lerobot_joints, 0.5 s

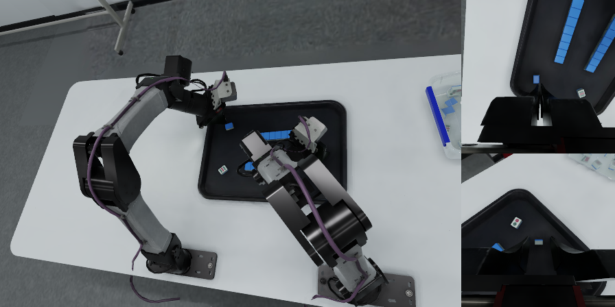R joints 41 105 52 -23 62 74, 328 -123 30, 67 -60 -45, -66 -75 1, 44. L joints -3 111 84 -49 32 65, 399 146 69, 18 -54 -82, -95 -31 0, 0. Camera -12 -196 837, 35 35 -87, 13 -94 -32
{"right_j1.pos": 41.2, "right_j2.pos": 104.9, "right_j3.pos": 51.8, "right_j4.pos": -22.9, "right_j5.pos": 62.3, "right_j6.pos": 73.9, "right_grip.pos": 51, "left_j1.pos": -2.9, "left_j2.pos": 111.2, "left_j3.pos": 83.9, "left_j4.pos": -48.7, "left_j5.pos": 32.3, "left_j6.pos": 64.8, "left_grip.pos": 0}

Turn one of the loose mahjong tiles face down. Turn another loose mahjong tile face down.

{"right_j1.pos": 24.4, "right_j2.pos": 102.8, "right_j3.pos": 64.5, "right_j4.pos": -35.4, "right_j5.pos": 30.1, "right_j6.pos": 60.3, "right_grip.pos": 0, "left_j1.pos": -2.9, "left_j2.pos": 111.2, "left_j3.pos": 83.9, "left_j4.pos": -48.7, "left_j5.pos": 32.3, "left_j6.pos": 64.8, "left_grip.pos": 0}
